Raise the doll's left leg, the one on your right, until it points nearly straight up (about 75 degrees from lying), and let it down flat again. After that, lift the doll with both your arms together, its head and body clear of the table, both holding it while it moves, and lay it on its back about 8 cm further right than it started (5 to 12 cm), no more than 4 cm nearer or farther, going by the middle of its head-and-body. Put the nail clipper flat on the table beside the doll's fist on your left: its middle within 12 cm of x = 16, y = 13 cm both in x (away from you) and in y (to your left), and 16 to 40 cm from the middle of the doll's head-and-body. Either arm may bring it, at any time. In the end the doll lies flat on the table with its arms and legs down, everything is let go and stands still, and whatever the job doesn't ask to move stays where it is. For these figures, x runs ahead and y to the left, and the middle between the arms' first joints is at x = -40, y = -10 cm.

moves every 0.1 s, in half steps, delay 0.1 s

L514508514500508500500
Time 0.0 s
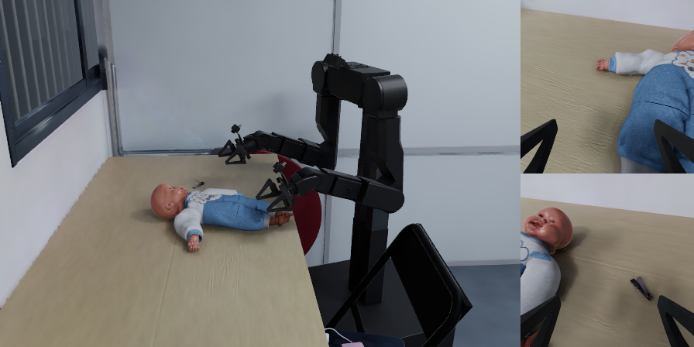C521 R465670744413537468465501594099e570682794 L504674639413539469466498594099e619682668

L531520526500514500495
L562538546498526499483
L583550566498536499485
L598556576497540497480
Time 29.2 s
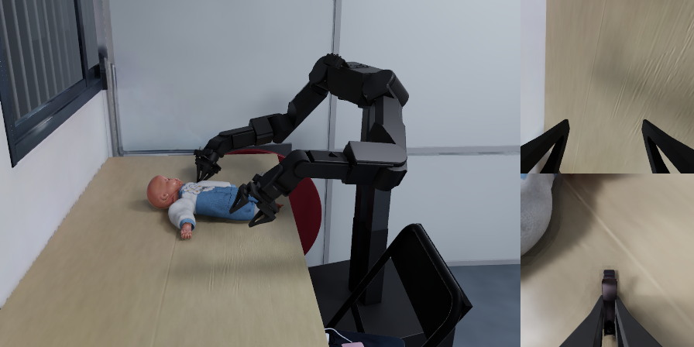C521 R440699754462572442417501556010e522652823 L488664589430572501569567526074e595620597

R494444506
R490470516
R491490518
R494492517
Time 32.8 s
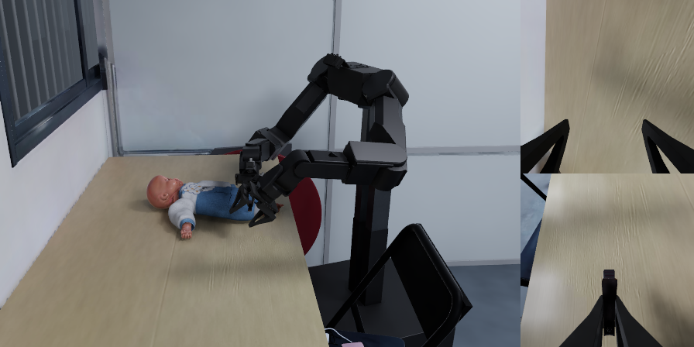C521 R495680639499569427400500501010e508651752 L488664589430572501569567526074e595620597

R525592466507498498500
R522586480507498498500
R516574491
R515562493
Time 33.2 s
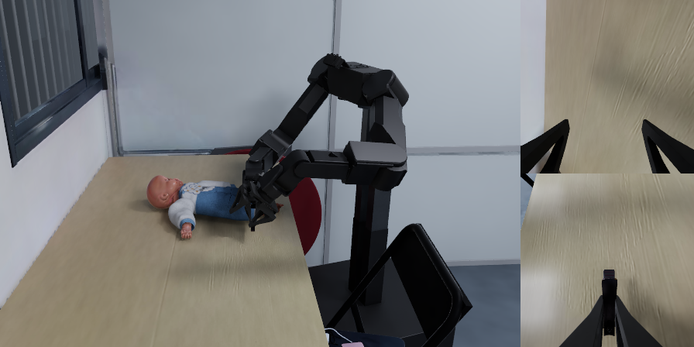C521 R496695635499570428400500501010e511651746 L488664589430572501569567526074e595620597

R518546492e503492480
R518536492e500490481
R515522493
R506504489
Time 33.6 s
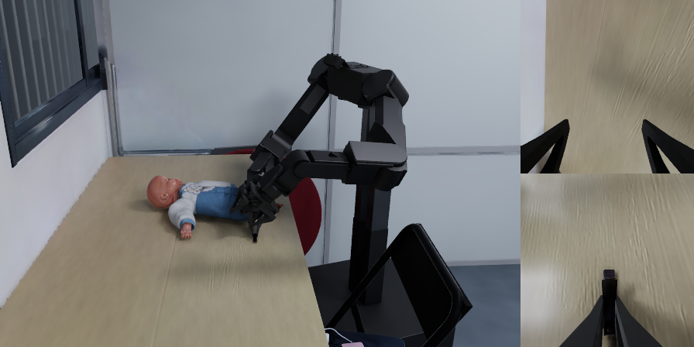C521 R498702636500571429400501501010e511651745 L488664589430572501569567526074e595620597

R509498488
R513498488
R513498488
R513498488
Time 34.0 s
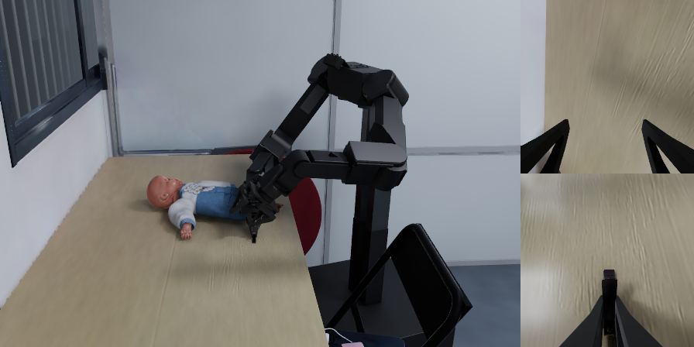C521 R498702636500571429400500501010e511650744 L488664589430572501569567526074e595620597

R510498491
R504498495
hold
hold
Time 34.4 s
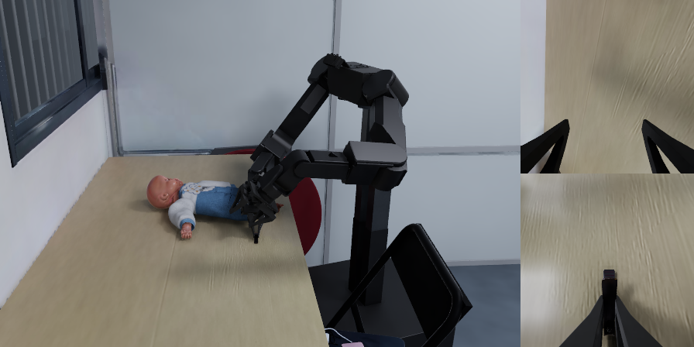C521 R499702635500571429400500500010e512650743 L488664589430572501569567526074e595620597

hold
R501498498500500500524
R500496500500500500524
R501478503500500500516
R501460504
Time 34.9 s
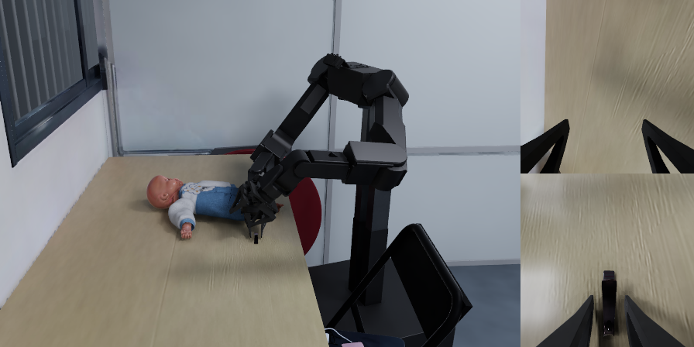C521 R499702635500572431400500500032e511650744 L488664589430572501569567526074e595620597

R500424511
R494402523
R483392553493502502500
R483390570493502502500e466498583
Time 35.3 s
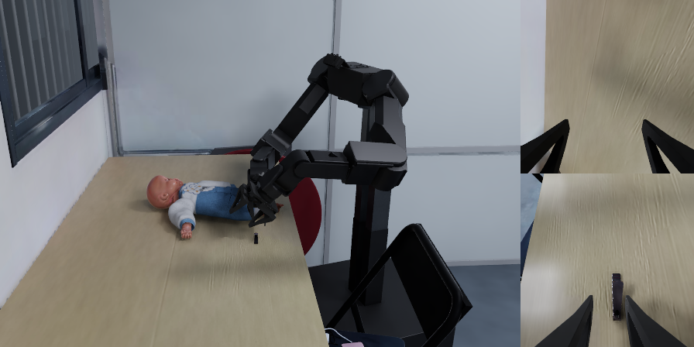C521 R501687638501573431400501499032e509650749 L488664589430572501569567526074e595620597

R490400575493500502500e469498585
R492410574494498504500
R496430552493500502500
R495452537
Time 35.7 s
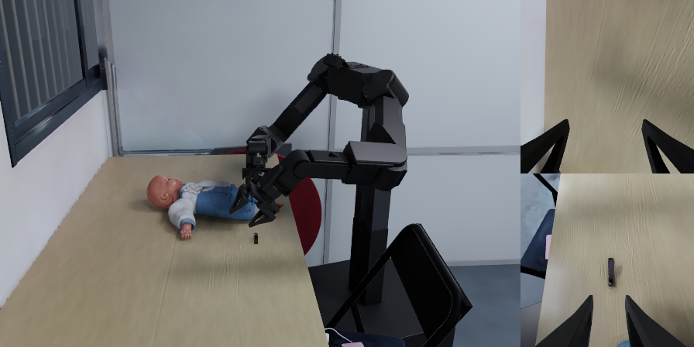C521 R500671650500571430400500499032e505650760 L488664589430572501569567526074e595620597

R496480522
R492492516
R488500515
R488500515
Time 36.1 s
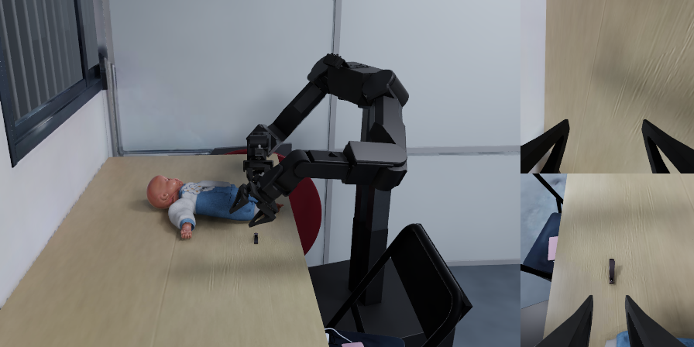C521 R501668651501570429400500499032e504650762 L488664589430572501569567526074e595620597

R491502512
R498500506
hold
hold
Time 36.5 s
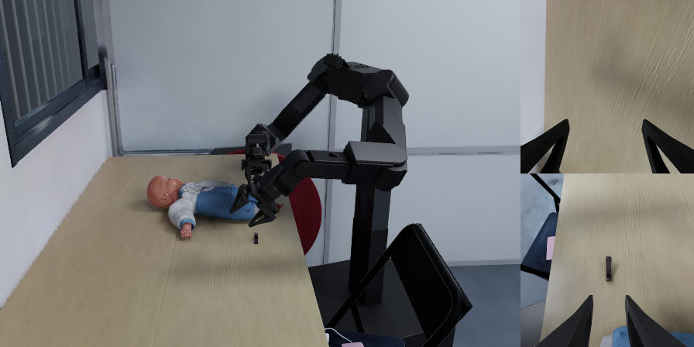C521 R499667653500570429400499500032e504650764 L488664589430572501569567526074e595620597

hold
hold
hold
hold
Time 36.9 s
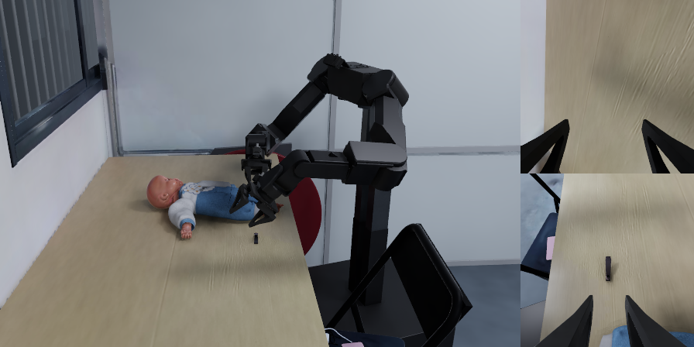C521 R499668653500570429400499500032e504650764 L488664589430572501569567526074e595620597

hold
hold
hold
hold
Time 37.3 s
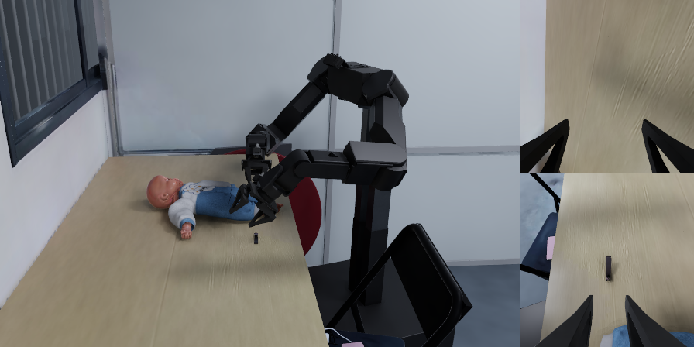C521 R499668653500570429400500500032e504650764 L488664589430572501569567526074e595620597

hold
hold
hold
hold
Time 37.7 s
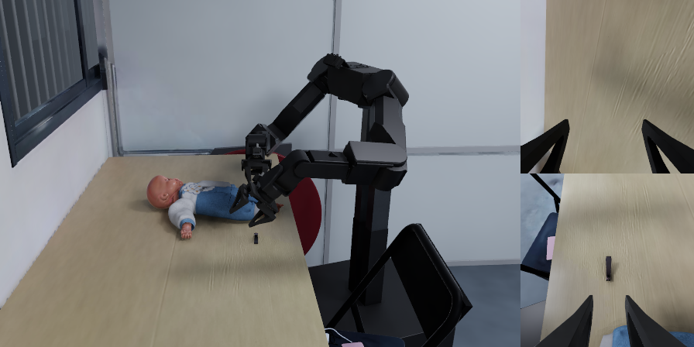C521 R499668653500570429400500500032e504650764 L488664589430572501569567526074e595620597

done
